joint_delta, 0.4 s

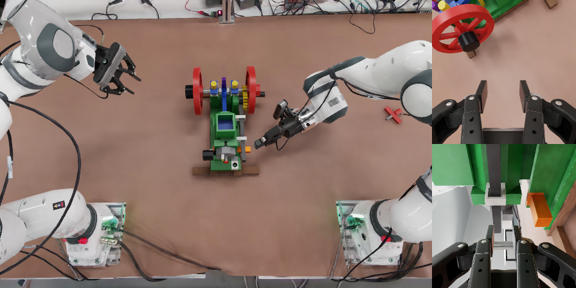R joints 13 34 11 -133 82 96 -75, 268 -106 119, -48 88 -3, 2 -2 -100, 25. L joints 16 -21 -28 -139 -41 118 131, 423 320 300, -1 -42 -91, -86 47 -21, 43. Camera -47 30 1042, 33 2 -94, -1 -100 -3

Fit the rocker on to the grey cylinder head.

R455450446459455491578517 L500500500500500500500499
